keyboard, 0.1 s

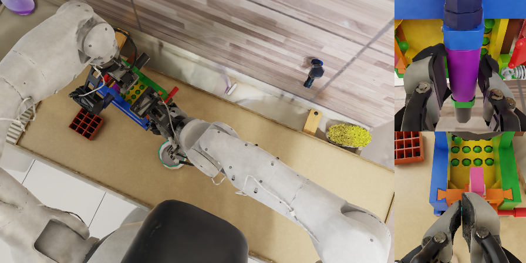R -117 886 243, -63 59 51, 63 0 78, 0. L -190 890 323, 11 99 -8, -77 14 62, 29. Camera 1060, 0 98 21, 100 0 0

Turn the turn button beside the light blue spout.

R> d3 w2 L> x29
